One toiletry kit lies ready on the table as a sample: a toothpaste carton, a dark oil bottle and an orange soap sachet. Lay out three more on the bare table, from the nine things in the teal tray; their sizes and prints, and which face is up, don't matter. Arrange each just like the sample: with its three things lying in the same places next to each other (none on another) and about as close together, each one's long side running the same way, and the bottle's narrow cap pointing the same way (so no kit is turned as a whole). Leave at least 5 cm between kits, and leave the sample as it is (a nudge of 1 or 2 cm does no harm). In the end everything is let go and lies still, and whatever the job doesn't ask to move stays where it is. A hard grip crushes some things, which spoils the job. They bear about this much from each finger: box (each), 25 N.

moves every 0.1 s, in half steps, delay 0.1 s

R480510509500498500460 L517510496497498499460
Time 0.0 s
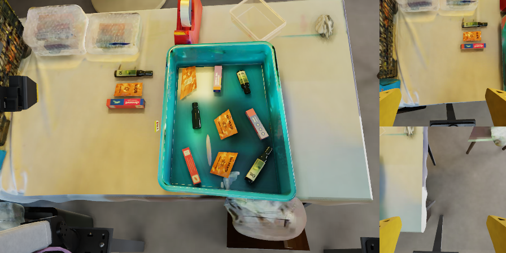C569 R613639316500589546600501497093 L394641323505590544600498493093

R459520518500498500460 L533520492494496499460
R440530529499498498477 L551532486492492498464
R437530536502502499500 L556532483493488497483
R439528542502506499500 L554526483496482498491
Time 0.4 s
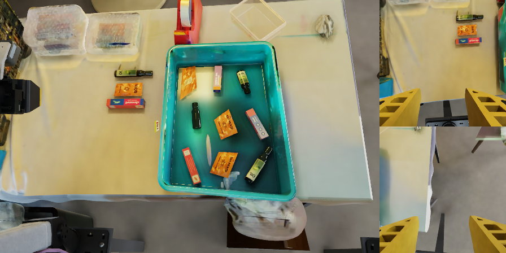C569 R603644318496590544600502504052 L403647321508593537599496490038

R441530545502508499500 L551522482497480499500
R441532548502508499500 L550522485497478499500
R441534545502510499500 L550526485497476499500
R441534545503510498500 L549526486496476498500
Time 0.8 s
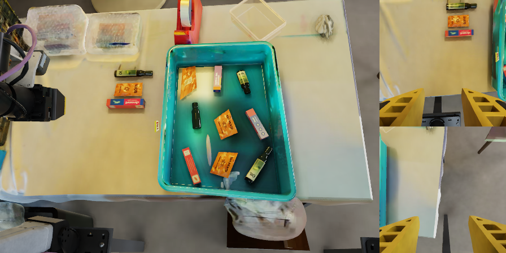C569 R591650324496591542600502507052 L413653318506594532600495494038

R439534545503508498500 L549528486496476498500
R439534545503508498500 L550528488496476498500
R438534547502508499500 L553532488494476499500
R438534547502508499500 L554536490494476499500
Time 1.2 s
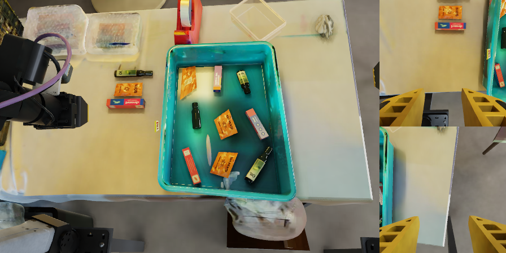C569 R579656329495591541600501508052 L423657314506596529600494499038

R435532547503508498500 L553540493493476500500
R434526548504506499500 L552542491491476501500
R432518549507506500500 L553542493491478501500
R433514554507506500500 L554542490491478501500
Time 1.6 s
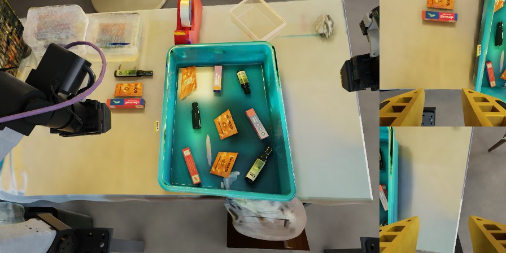C569 R568664334496593537600500510052 L433663312505597523600494505038

R431514555509506499500 L554542490492478503500
R430516553507506500500 L554542490492478503500
R430518550507506500500 L554542490492478503500
R429520549507504500500 L553542488491478504500
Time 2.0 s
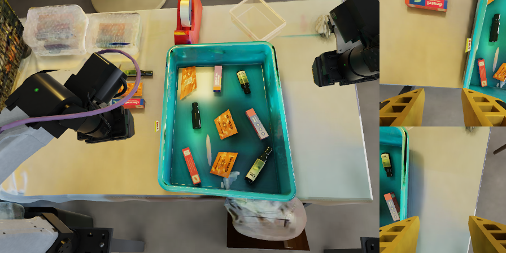C569 R556670340496593536599500511052 L444669309504598518599494510038

R429520549507504500500 L554542487491480504500
R427522550506504501500 L556542486489480502500
R427522550506504501500 L558538489491480501500
R428524547 L561534490492480498500
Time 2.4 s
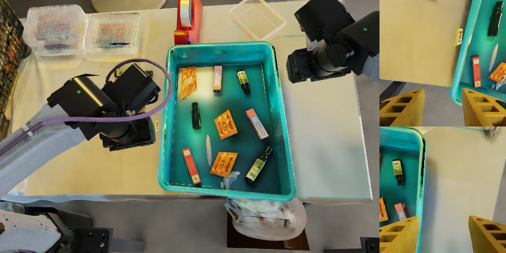C569 R545675347495593536599500513052 L452677306500599512599498516038

R429526544504504499500 L567530488492482498500
R429528544503502498500 L570526486492482496500
R429530542 L572526485491482497500
R433534536499502496500 L569530484489482498500
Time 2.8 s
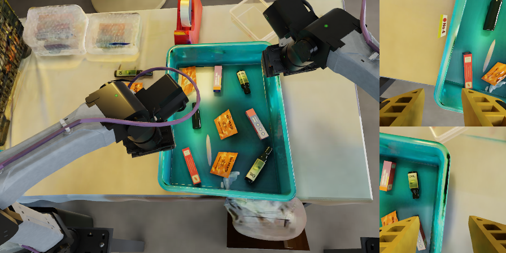C569 R531680354493592538599502515052 L463683304499600509598499521038

R437538529495502493500 L569530484489482498500
R440542526495502493500 L564536483489482498500
R444548521495502493500 L561540482489484498500
R472540505494504492500 L540528487492486498500
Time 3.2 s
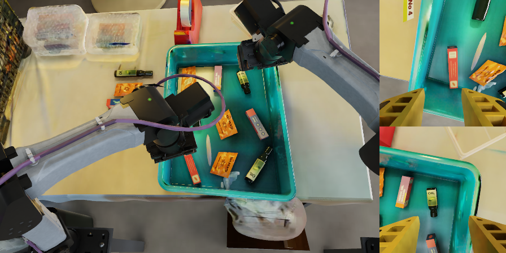C569 R519685361490591539598503517052 L472690302499600504596500527038

R486548497494504492500 L529532492494490499500
R498552494493504490500 L520534494496492498500
R494554502497504492500 L517542493496492501500
R494554502497504492500 L509538489495494503500
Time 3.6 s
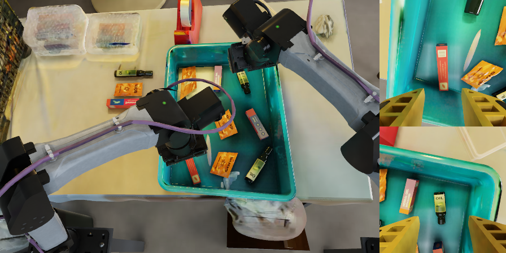C569 R516689362491592538598503518052 L477693303502600504595497530038

R494554502497504492500 L503540486492496506500
R494550502498504494500 L498536487493496505500
R497548502498506494500 L495536486493496505500
R497548502498506494500 L495536486493496507500
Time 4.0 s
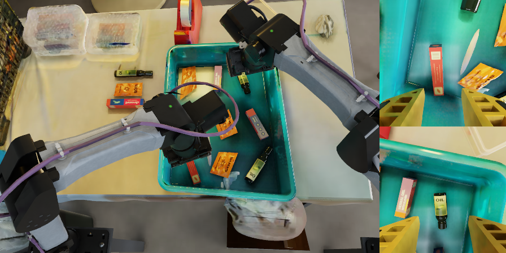C569 R515694362492593537598502518052 L478697302502600503595497530038

R498546501498504494500 L495534486493496507500
R498546501498504494500 L495532486493496507500
R498546501498504494500 L495530486495496506500
R497542502498504494500 L494530485493496505500
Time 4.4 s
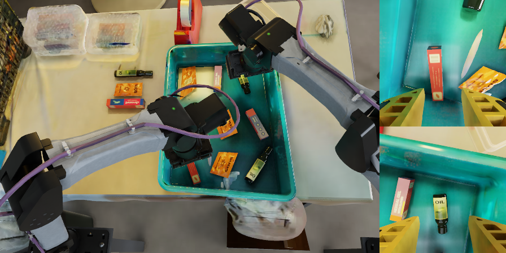C569 R515697362492593536598502517052 L479700303502600503595497531038

R497538499498504494500 L494528485493496507500
R499534498498504494500 L491522484493498507500
R499524498501504494500 L493518486493498507500
R500520500 L493514486495498506500
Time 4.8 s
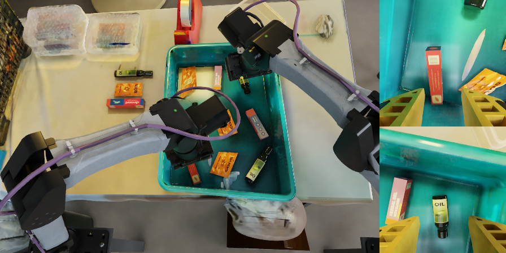C569 R514700362493593535598501517052 L479702302502600503595497531038

R502520499501504494500 L491514487495498506500
R502516499 L491514487495498506500
R502514499 L491514487495498506500
R502514499 L490510490495498506500
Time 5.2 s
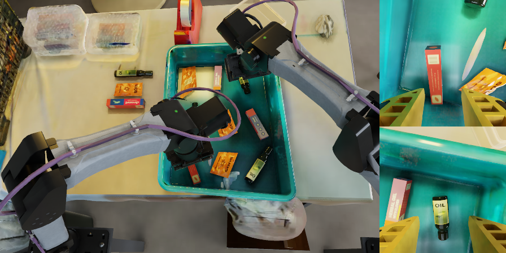C569 R514700362494593536599500516052 L479703302501600502595498531038

R502514499 L493506493495498503500
R502512499 L494502495
R502504499 L492498496
L493500497
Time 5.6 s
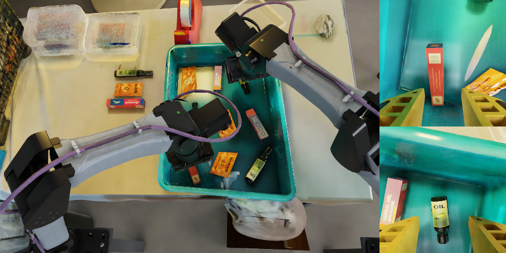C569 R515703362496593536599499515052 L479704301501600501595499532038

R500492500 L493498497
R500492500 L493498497
R500494500 L494498499
R500492500 L494498499
R500492500 L497498499
